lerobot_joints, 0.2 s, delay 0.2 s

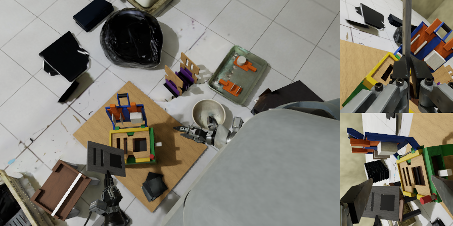R joints -116 34 3 127 113 28 -15, 243 -136 303, 83 38 -40, -37 -17 -91, 78. L joints 88 -22 13 -112 -77 -37 9, 335 166 311, 82 -53 -20, -32 -73 61, 6. Camera 123 51 1200, 21 -23 -95, -75 -67 0
{"right_j1.pos": -116.0, "right_j2.pos": 34.1, "right_j3.pos": 2.5, "right_j4.pos": 127.0, "right_j5.pos": 113.5, "right_j6.pos": 27.7, "right_j7.pos": -15.2, "right_grip.pos": 77, "left_j1.pos": 88.1, "left_j2.pos": -22.2, "left_j3.pos": 12.7, "left_j4.pos": -112.1, "left_j5.pos": -77.3, "left_j6.pos": -37.3, "left_j7.pos": 8.9, "left_grip.pos": 6}

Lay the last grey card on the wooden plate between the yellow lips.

{"right_j1.pos": -116.0, "right_j2.pos": 34.1, "right_j3.pos": 2.5, "right_j4.pos": 127.0, "right_j5.pos": 113.5, "right_j6.pos": 27.7, "right_j7.pos": -15.2, "right_grip.pos": 77, "left_j1.pos": 86.0, "left_j2.pos": -33.4, "left_j3.pos": 9.8, "left_j4.pos": -102.1, "left_j5.pos": -92.3, "left_j6.pos": -26.3, "left_j7.pos": 26.7, "left_grip.pos": 0}
